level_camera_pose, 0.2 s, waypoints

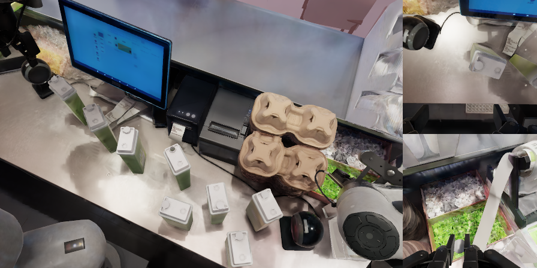R 395 702 209, 43 78 45, 71 1 -70, 17. L -495 601 527, -8 98 -18, 92 0 -40, 89. Camera 906, 0 89 45, 100 0 0
R599676302543578545571501430017 L376650382492598482592500460089

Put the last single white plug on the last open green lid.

R589666289547579540565500424000
